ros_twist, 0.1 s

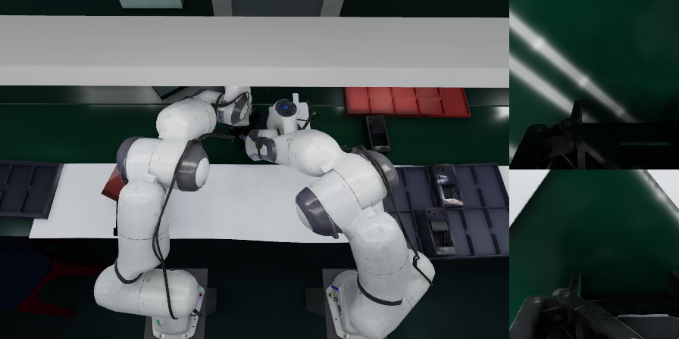R 555 -26 9, 8 8 -99, -69 72 1, 85. L 626 75 2, -10 -8 -99, 69 -72 -1, 86. Camera 2 39 1184, 36 0 -93, 1 -100 0

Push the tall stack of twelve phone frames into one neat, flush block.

right_twist: {linear: {x: 0.013, y: 0.010, z: -0.017}, angular: {x: 0.00, y: 0.00, z: 0.00}}
right_gripper: {position: 0.085}
left_twist: {linear: {x: -0.011, y: -0.008, z: -0.006}, angular: {x: 0.00, y: 0.00, z: 0.00}}
left_gripper: {position: 0.085}
